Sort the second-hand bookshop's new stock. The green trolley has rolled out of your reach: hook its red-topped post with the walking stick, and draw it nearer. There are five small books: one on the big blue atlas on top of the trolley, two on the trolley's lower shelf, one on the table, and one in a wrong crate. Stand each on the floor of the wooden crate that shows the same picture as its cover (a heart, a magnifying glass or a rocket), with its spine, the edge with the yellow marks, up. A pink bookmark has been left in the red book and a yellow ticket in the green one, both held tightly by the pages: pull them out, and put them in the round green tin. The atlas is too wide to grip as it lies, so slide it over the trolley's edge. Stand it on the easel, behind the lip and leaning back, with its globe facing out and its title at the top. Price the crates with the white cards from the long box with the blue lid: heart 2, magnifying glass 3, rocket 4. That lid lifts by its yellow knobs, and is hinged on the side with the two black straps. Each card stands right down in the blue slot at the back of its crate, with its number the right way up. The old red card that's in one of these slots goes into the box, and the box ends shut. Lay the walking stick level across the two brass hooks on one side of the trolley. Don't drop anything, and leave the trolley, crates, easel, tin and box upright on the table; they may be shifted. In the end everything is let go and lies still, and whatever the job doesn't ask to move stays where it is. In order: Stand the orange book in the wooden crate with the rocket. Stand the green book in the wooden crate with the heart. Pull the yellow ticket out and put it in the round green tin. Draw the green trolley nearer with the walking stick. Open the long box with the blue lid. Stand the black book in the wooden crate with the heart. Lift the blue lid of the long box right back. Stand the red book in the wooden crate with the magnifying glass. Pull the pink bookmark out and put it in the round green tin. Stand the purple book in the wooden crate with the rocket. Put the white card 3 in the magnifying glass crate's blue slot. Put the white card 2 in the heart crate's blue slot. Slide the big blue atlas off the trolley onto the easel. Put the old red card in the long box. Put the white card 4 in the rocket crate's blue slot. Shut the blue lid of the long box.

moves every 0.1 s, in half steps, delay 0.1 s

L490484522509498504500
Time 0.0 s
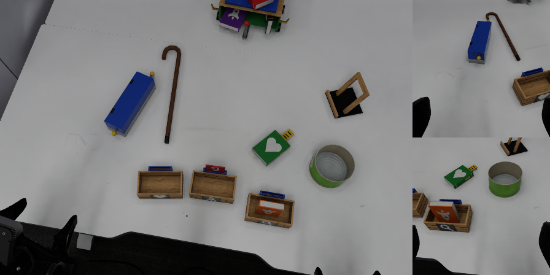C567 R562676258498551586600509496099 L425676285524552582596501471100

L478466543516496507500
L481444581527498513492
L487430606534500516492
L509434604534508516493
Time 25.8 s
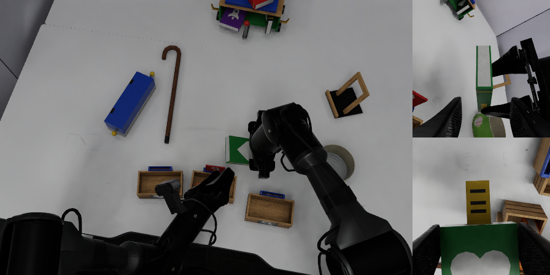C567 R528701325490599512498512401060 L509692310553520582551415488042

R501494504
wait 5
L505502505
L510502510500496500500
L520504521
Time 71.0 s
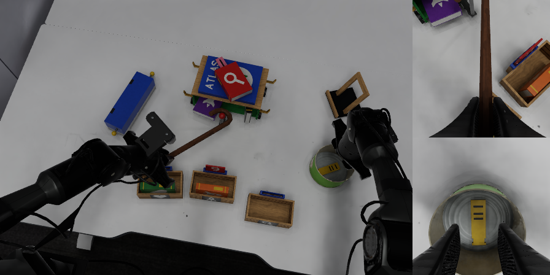C567 R584715326516599506533501406030 L478695320541584535565500424011

L498448502504496497490
L504436509502486498490
L510412519501476496490
L536402542506468497490
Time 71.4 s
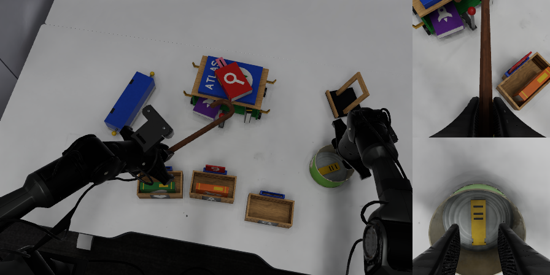C567 R584715326516599506533501406030 L479685319542583537567499426011

L557408563508466499490
L566446567511470502490
L563478563509474504490
L560496560509480504490
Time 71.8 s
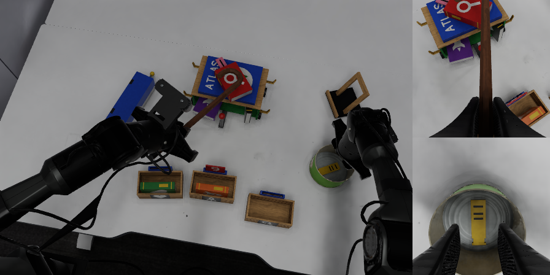C567 R584715326516599506533501406030 L489672327537581547578501437011

L560500558511482502490
L561504556512484500490
L563508553512484500490
L565514551512484500490
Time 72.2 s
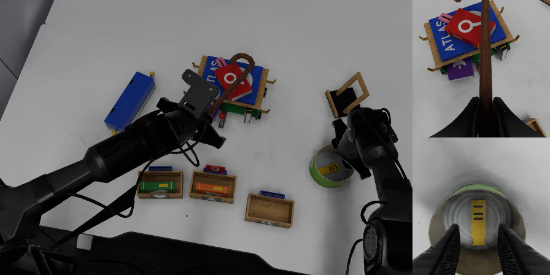C567 R584715326516599506533501406030 L500674335532579553582505443011

L565518551514484499490
L562524547514486497490
L562526547512486498490
L563528545513486495490
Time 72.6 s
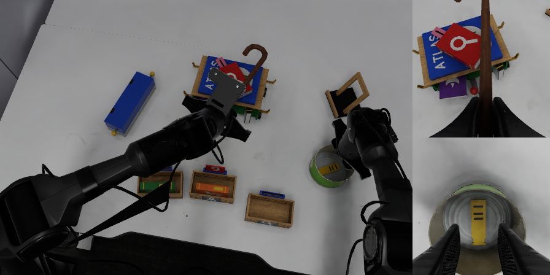C567 R584715326516599506533501406030 L511679341528576559586508449011

L563530543513486493490
L558536540513486493490
L558538540513486492490
L558540540513486492490
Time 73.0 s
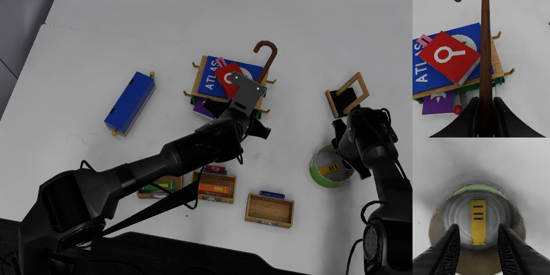C567 R584715326516599506533501406030 L521687346525573564589509455011

L556542538512486490490
L552546537512486490490
L548548538512484488490
L530528529510488490490
